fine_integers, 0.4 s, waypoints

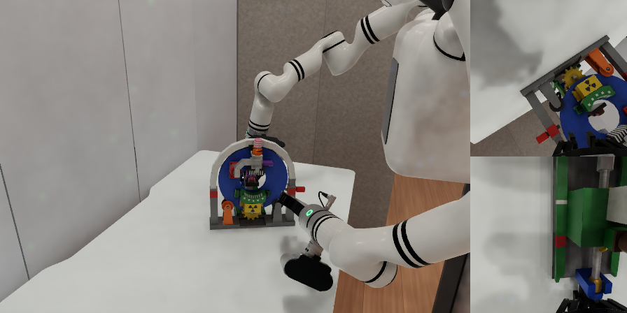R 434 -203 19, 23 -13 -96, 90 41 16, 13. L 253 26 121, 51 -84 -21, 78 35 51, 20. Camera 117 763 515, 32 -88 -37, -94 -34 0
43372,-20301,1876,15778,24008,302,1319,25335,2650,12092,12746,12610,-3413,2014

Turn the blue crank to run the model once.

44985,-19527,2379,15813,23994,395,0,25333,2649,12092,12736,12625,-3402,1914
